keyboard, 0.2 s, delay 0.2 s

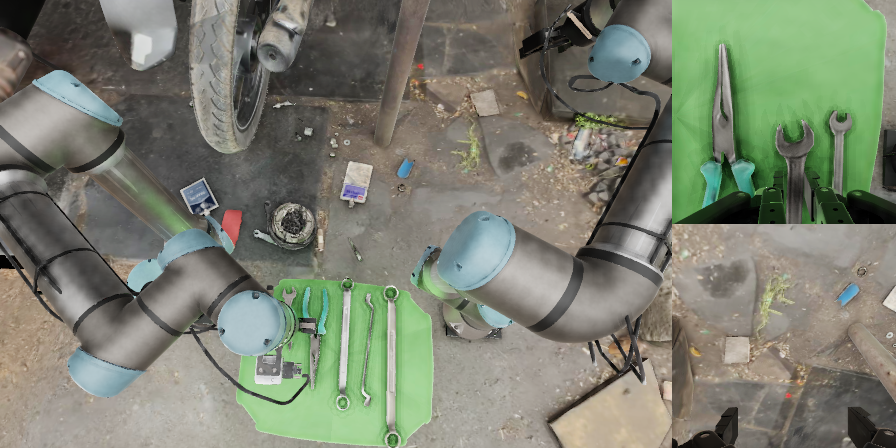R 458 591 640, -11 90 43, -97 -1 -22, 88. L -95 743 69, 0 100 9, -100 0 5, 20. Camera 1049, 1 93 36, 100 -1 0

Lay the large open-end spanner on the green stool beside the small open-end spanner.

L> f1 w1 z15
